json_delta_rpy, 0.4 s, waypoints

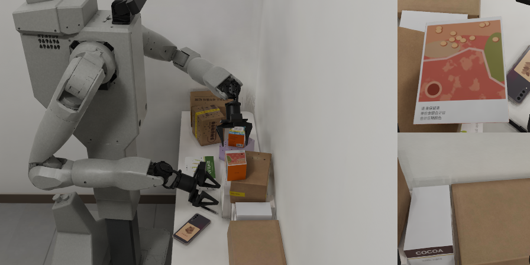R 443 -256 273, 93 -1 -36, -1 -100 -1, 89. L 500 -41 349, 10 -63 -77, -99 -16 0, 89. Camera 505 -1542 1421, -8 82 -56, 100 10 0

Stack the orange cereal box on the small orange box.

{"right": {"position": {"x": 0.0, "y": -0.2, "z": 0.0}}, "left": {"position": {"x": 7.6, "y": -46.5, "z": -50.6}, "rotation": {"roll": -0.4, "pitch": 0.1, "yaw": 0.5}, "grip": 1.00}}
